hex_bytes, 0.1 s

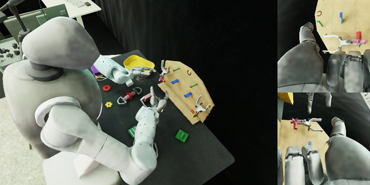R 113 778 643, -17 -4 98, -82 -55 -17, 95, tips -63 -44 200, -65 -157 197, -27 -79 96, -7 -82 91, 12 -87 82. L 83 759 772, 87 -5 -50, 45 52 73, 96, tips -64 42 195, -67 156 194, -26 79 97, -7 82 92, 11 86 82. Camera 926, 0 78 63, 100 0 0

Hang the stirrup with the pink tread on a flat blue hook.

88885886C7A3952744000800800800800800800800800800800800800800800800800800800800800800000800800800800800800800800800800800800800800800
